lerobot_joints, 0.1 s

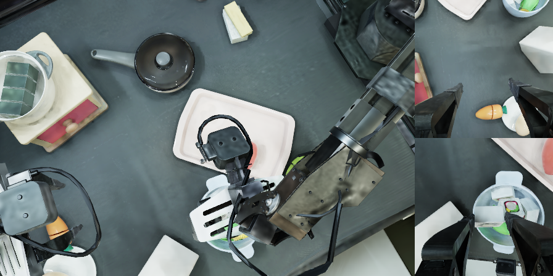R joints 22 19 0 -19 61 130, -129 -5 112, 20 26 -95, -13 -95 -29, 36. L joints -6 -35 49 2 43 -3, -21 193 179, -4 -53 -84, -100 8 0, 59. Camera -113 7 723, 15 -8 -98, -48 -88 0
{"right_j1.pos": 21.6, "right_j2.pos": 19.0, "right_j3.pos": 0.5, "right_j4.pos": -19.1, "right_j5.pos": 60.7, "right_j6.pos": 129.9, "right_grip.pos": 61, "left_j1.pos": -6.4, "left_j2.pos": -35.2, "left_j3.pos": 48.7, "left_j4.pos": 2.3, "left_j5.pos": 43.3, "left_j6.pos": -3.0, "left_grip.pos": 100}

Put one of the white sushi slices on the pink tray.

{"right_j1.pos": 22.0, "right_j2.pos": 18.2, "right_j3.pos": 0.7, "right_j4.pos": -19.4, "right_j5.pos": 60.3, "right_j6.pos": 129.8, "right_grip.pos": 0, "left_j1.pos": -6.4, "left_j2.pos": -35.2, "left_j3.pos": 48.7, "left_j4.pos": 2.3, "left_j5.pos": 43.3, "left_j6.pos": -3.0, "left_grip.pos": 100}
